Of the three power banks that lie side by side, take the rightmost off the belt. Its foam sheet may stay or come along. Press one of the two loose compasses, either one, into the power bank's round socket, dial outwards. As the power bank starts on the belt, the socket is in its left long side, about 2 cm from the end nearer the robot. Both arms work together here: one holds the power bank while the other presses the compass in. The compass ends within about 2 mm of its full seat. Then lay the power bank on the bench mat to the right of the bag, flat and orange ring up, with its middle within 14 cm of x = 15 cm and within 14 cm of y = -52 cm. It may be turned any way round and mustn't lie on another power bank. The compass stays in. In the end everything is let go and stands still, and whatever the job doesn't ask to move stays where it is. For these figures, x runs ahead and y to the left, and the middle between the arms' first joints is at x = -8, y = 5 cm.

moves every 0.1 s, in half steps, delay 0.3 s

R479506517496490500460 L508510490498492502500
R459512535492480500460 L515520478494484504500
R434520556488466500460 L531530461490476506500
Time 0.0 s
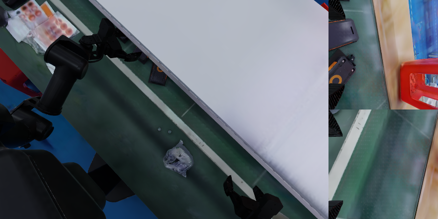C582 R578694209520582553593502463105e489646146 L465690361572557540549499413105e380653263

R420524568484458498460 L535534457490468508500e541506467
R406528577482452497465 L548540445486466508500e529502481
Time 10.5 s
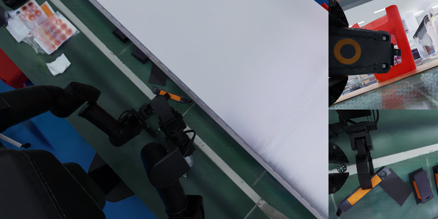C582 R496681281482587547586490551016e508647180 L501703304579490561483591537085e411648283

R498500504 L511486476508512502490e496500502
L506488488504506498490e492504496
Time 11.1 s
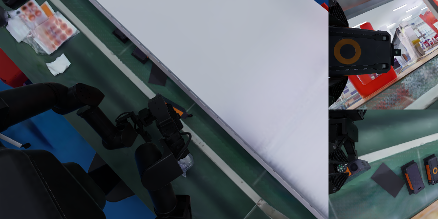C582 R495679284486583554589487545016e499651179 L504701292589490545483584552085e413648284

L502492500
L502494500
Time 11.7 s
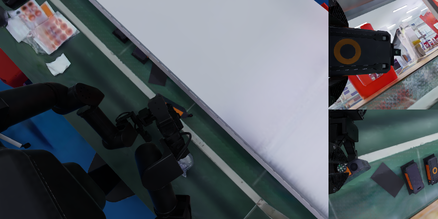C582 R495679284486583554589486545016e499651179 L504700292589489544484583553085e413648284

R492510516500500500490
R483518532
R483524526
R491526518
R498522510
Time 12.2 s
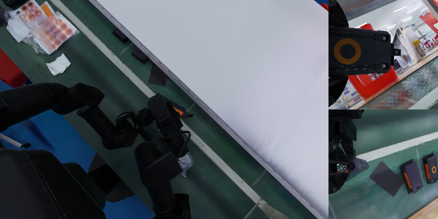C582 R494680286486583554589486544015e498651181 L504700292589488544484583553085e413648284

R498518506
R500512506
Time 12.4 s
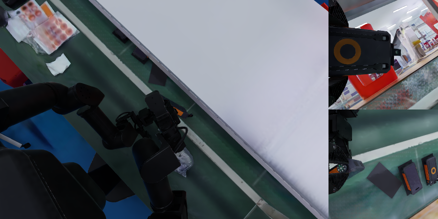C582 R493682289486583554588486545015e496651182 L504700292589488544484583553085e413648284

R500510506
R500510506
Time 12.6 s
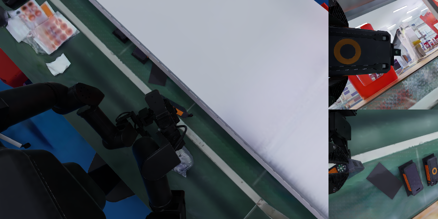C582 R492685290486583554588486545015e494652183 L504700292589488544484583553085e413648284

R500510506
R500506504 L502498496
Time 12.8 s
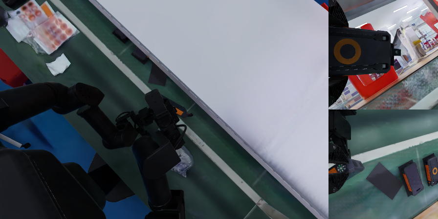C582 R492686291486583554588486545015e494652183 L504700292589488544484583553085e413648284

R500504502 L502496494
L502496492
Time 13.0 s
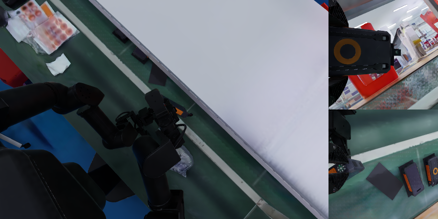C582 R492686291485583554588487545015e493652183 L504701293589489545483583553085e413648284

L504496492
L504496492
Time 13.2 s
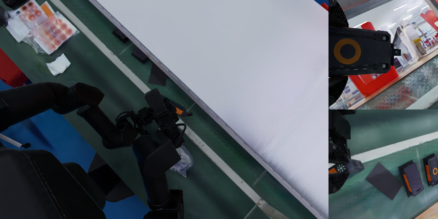C582 R492686291485583554588487545015e493652183 L504701293589489545483583553085e413648284

L504496492
L504494492
L502494492
R502502500500500500514 L502494492
R502500498500500500512 L504494492
R502496496498500500508 L504494492
R498494492 L504496492
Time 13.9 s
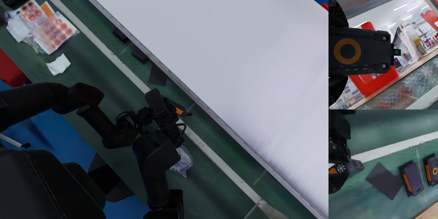C582 R492686291485583554589486545016e493652183 L504701293589489545483583553085e413648284

R496492492 L502498496
R498488492
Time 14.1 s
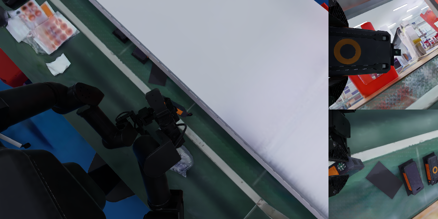C582 R493686291486583554589486544024e493652183 L504701293589489545484583553085e413648284

R500492494 L498502504
R502496498 L498504504
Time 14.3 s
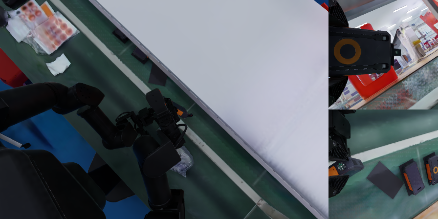C582 R493685291486583554589487544025e494652183 L504700292589488544485583553085e413648284

L498504504
L498502502
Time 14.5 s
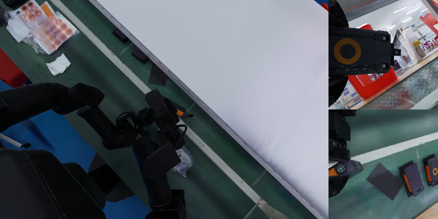C582 R492684290485583554589487545025e495652183 L505700291589488544485583553085e413648284

hold
hold
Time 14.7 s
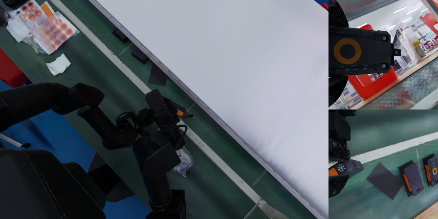C582 R492684290485583554589487545025e495652183 L505700291589488544485583553085e413648284

hold
R500502500500500500475
R500504500500500500475
R500508504500500500484
R498514508
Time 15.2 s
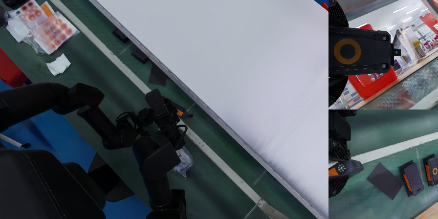C582 R492684290485583554589487545017e495652183 L505700292589488544485583553085e413648284

R496516508
R496516508
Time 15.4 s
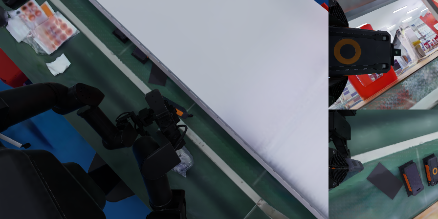C582 R493684290485583554588487545000e495652183 L505700292589488544485583553085e413648284

R498512504
R500508500 L504494496
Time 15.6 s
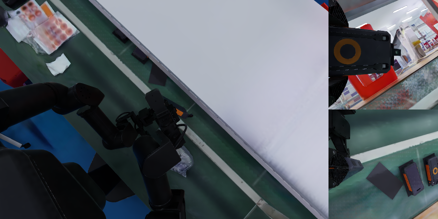C582 R492686291486583554588486545000e494652183 L504700292589489545484583553085e413648284

R500506500 L504494494
R500506500 L504494494
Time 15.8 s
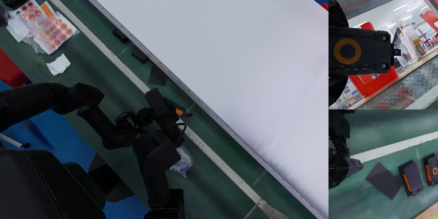C582 R492686292485583554588487545000e493652184 L504701293589490545483583553085e413648284

R500506500 L504494494
R500506498 L504494496
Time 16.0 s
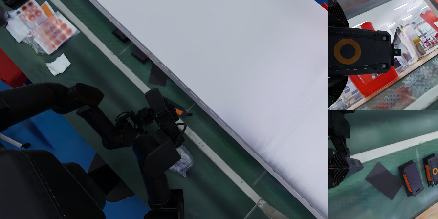C582 R492686292485583554588487545000e493652183 L504701293589490545483583553085e413648284

R500506498 L504494496
R500506500 L504494494
R504488486500500500540 L504496494
R507468474500500500540 L504496496498500498490
R521458463504492486540 L502500498488500506490
R535452461513484474540 L496506504478498513490
R541470459517480468540 L498502502463500521490
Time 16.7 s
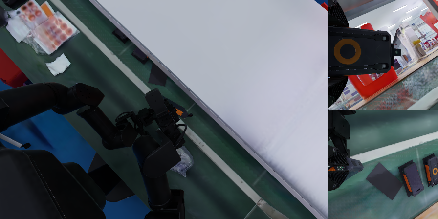C582 R492685290485583554589487545016e495652182 L504700292589488544485583553085e413647285

R543484461519478465540 L500502498451500527490
R537520459525482471540 L502496496449502527490
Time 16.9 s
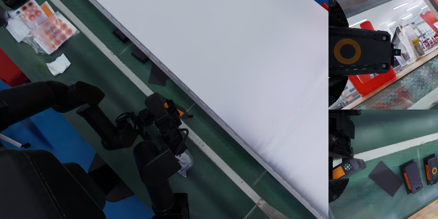C582 R495680286489582556586480547043e498651178 L505700291589493545482586548085e413646287

R535546461533486477530 L504494496449502525490e490442580
R529580455534492487518 L502494500449500525490e482440573
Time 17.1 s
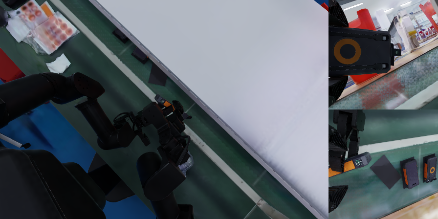C582 R500676283494579561578466552069e501649169 L504701291589509546474590534085e413642295

R527596459534494493507 L500494500449498527490
R523604481524498497500 L504492500449498527490
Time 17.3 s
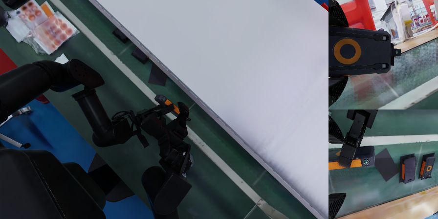C582 R504678280498569573568448551098e500645152 L504702290586530540462592513085e413635305

R520598509518498497500 L508488500449500525490
R505564532512498498500 L506490502453500521490
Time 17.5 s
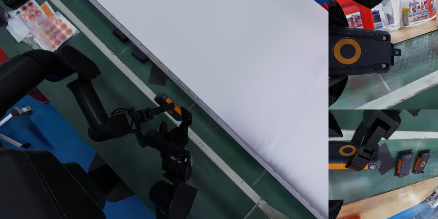C582 R506686278498557582565438544106e499641141 L503703290582547534452588495085e411628312

R503542536 L506488504459498519490
R499516534 L504492504472498515490
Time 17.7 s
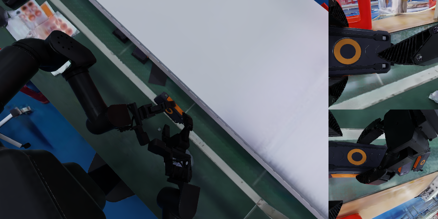C582 R508696278498550586564434540106e498640140 L503703289576560523443580479085e409622318

R501510522 L506492504480498507490
R500506512 L502498502488500504490
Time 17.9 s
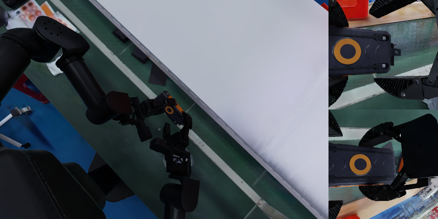C582 R508700281498550587564434539106e498642144 L503703288571569514438571467085e407616322

R498502504 L498500506
hold
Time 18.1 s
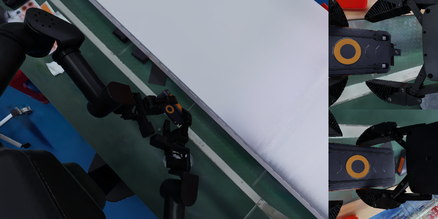C582 R509701284498550587564434539106e498644146 L504701288569571508436567462085e405614324

hold
hold
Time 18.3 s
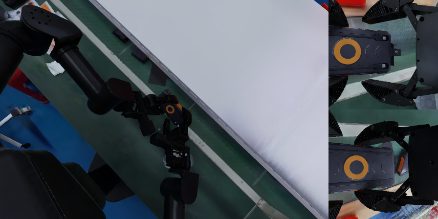C582 R509702284498550587564434539106e498644147 L504701289569572508436566462085e405613324

hold
hold
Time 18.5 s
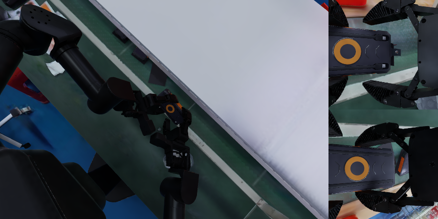C582 R508702284498550587564434539106e498644147 L504701289569572508436566461085e404613324

hold
R500500500500500502460
R500502500500500502460
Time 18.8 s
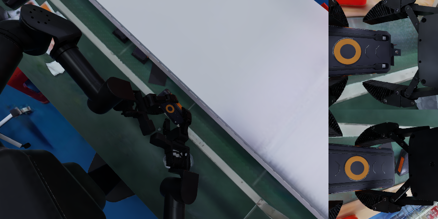C582 R508702284498549587564433539106e498644147 L504701289569572508436566461085e404613324

R502502500500500500460
R502500500500500500460
